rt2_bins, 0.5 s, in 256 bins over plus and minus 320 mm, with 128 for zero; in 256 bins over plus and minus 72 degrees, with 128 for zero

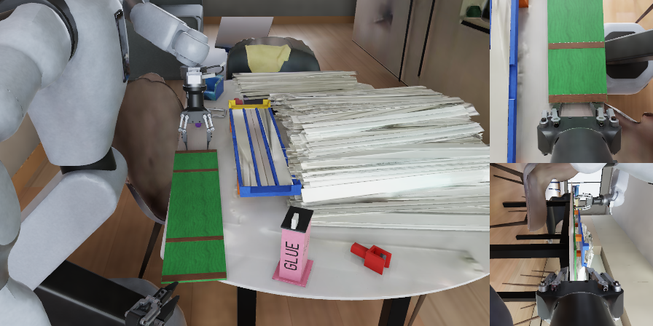R 216 -335 5, 52 85 1, 0 -1 100, 35. L 243 251 11, 0 -17 -99, -100 -2 0, 60. Camera 300 -928 604, 7 87 -48, 100 -7 1

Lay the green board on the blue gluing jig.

0 128 128 128 128 128 128 152 128 127 128 128 128 128 84
